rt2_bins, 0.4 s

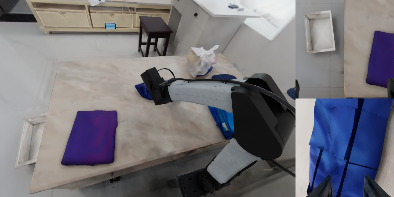R 411 -229 520, 56 -41 -72, -80 -7 -59, 35. L 276 336 756, 48 0 -88, 2 -100 1, 98. Camera 55 -1 1011, 54 -24 -80, -25 -96 12

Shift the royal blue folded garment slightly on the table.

0 133 136 130 155 139 128 160 128 128 128 128 128 128 0
